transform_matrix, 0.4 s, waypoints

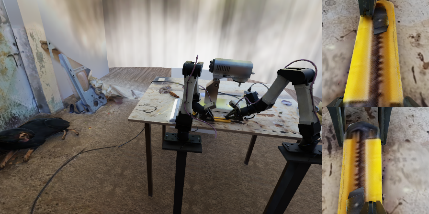R 273 21 30, 10 86 -51, 99 -10 2, 0. L 272 118 15, -5 -83 -55, -100 5 1, 42. Camera -774 325 649, 87 12 -48, 14 -99 0
right matrix: 0.035 0.994 0.099 0.273 0.506 -0.103 0.856 0.021 0.862 0.020 -0.507 0.030; gripper: 0.000
left matrix: -0.018 -0.999 -0.048 0.272 -0.555 0.049 -0.831 0.118 0.832 0.012 -0.555 0.015; gripper: 0.042

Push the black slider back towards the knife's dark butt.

right matrix: 0.055 0.998 0.043 0.268 0.520 -0.066 0.851 0.021 0.852 -0.024 -0.523 0.035; gripper: 0.006
left matrix: -0.012 -0.999 -0.042 0.273 -0.575 0.042 -0.817 0.119 0.818 0.014 -0.575 0.012; gripper: 0.000
